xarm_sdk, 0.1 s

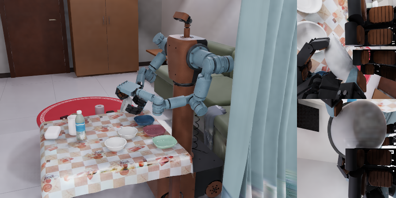R 423 5 198, 89 -27 36, -14 -93 -35, 100, tips -73 -52 120, -102 -166 116, -77 -176 113, -14 -81 61, 5 -92 53. L 426 10 264, -3 -34 -94, 85 -51 16, 0, tips -67 89 90, -70 109 105, -38 89 79, -12 82 61, 8 92 54. Camera 905 1736 894, -32 -88 -34, -94 34 0
right.set_servo_cartesian([423.1, 5.4, 198.2, -44.5, -60.0, -148.3])
right.set_gripper_position(589)
right.move_thumb(-73.3, -51.6, 120.3)
right.move_index(-101.5, -165.5, 116.0)
right.move_middle(-76.8, -176.5, 112.9)
right.move_ring(-14.1, -81.4, 61.2)
right.move_little(5.3, -92.2, 52.9)
left.set_servo_cartesian([426.3, 10.2, 264.3, 170.2, 17.8, 56.0])
left.set_gripper_position(0)
left.move_thumb(-67.4, 89.4, 89.7)
left.move_index(-69.6, 108.5, 104.8)
left.move_middle(-38.0, 89.5, 79.0)
left.move_ring(-12.0, 82.4, 61.2)
left.move_little(8.3, 91.8, 53.6)

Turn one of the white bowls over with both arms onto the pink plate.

right.set_servo_cartesian([419.7, 5.6, 194.8, -53.2, -64.0, -140.5])
right.set_gripper_position(311)
right.move_thumb(-72.1, -51.0, 120.3)
right.move_index(-100.8, -164.2, 116.4)
right.move_middle(-76.3, -175.5, 113.2)
right.move_ring(-14.1, -81.2, 60.7)
right.move_little(5.3, -92.2, 52.8)
left.set_servo_cartesian([429.2, 9.4, 259.8, 176.2, 19.6, 57.5])
left.move_thumb(-66.6, 89.2, 89.7)
left.move_index(-69.7, 108.9, 105.0)
left.move_middle(-38.0, 89.8, 79.5)
left.move_ring(-12.0, 82.4, 61.1)
left.move_little(8.3, 91.5, 52.9)
